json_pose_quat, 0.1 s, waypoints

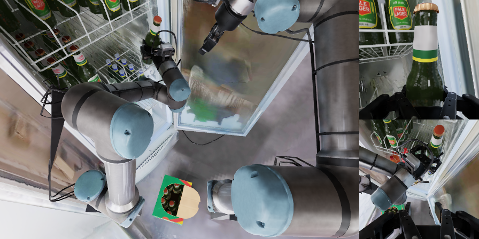R 426 -72 1263, 14 40 -91, 94 -33 0, 53. L 580 146 1159, 89 46 1, 46 -87 -15, 67. Camera -128 -7 1695, 51 1 -86, 5 -100 2
{"right": {"position": [0.426, -0.072, 1.263], "rotation": [0.125, -0.797, -0.564, -0.178], "gripper": 0.053}, "left": {"position": [0.580, 0.146, 1.159], "rotation": [0.223, -0.692, -0.115, -0.677], "gripper": 0.067}}

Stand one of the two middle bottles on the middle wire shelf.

{"right": {"position": [0.410, -0.084, 1.240], "rotation": [0.125, -0.798, -0.562, -0.176]}, "left": {"position": [0.596, 0.167, 1.160], "rotation": [0.214, -0.696, -0.106, -0.677], "gripper": 0.026}}
